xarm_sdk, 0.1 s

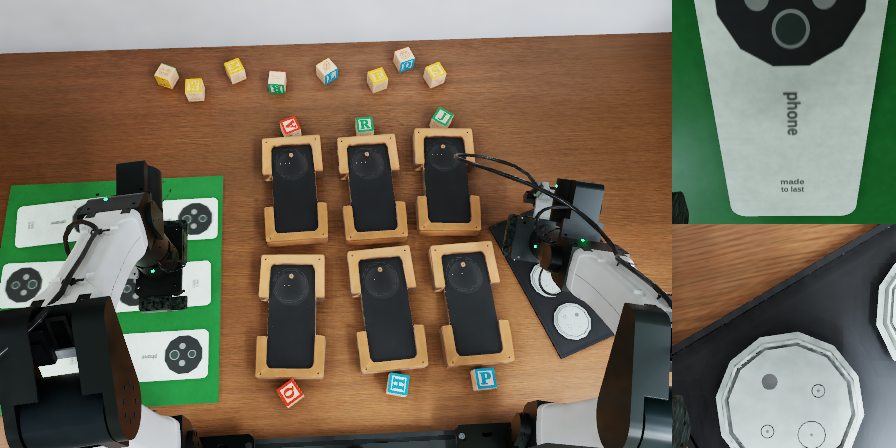R 327 -312 39, 48 -10 -87, -19 -98 1, 69. L 275 273 48, -1 -1 -100, 100 4 -1, 91. Camera 17 32 916, 36 -2 -93, -4 -100 0
right.set_servo_cartesian([326.7, -311.5, 38.6, 179.4, -29.1, -10.8])
right.set_gripper_position(578)
left.set_servo_cartesian([275.0, 272.7, 48.1, -179.5, 0.3, 92.4])
left.set_gripper_position(766)

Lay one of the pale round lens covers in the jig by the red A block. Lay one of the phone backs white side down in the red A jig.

right.set_servo_cartesian([320.4, -310.1, 21.9, 179.6, -26.2, -10.8])
right.set_gripper_position(577)
left.set_servo_cartesian([276.2, 272.3, 27.2, -179.3, 0.1, 92.1])
left.set_gripper_position(756)
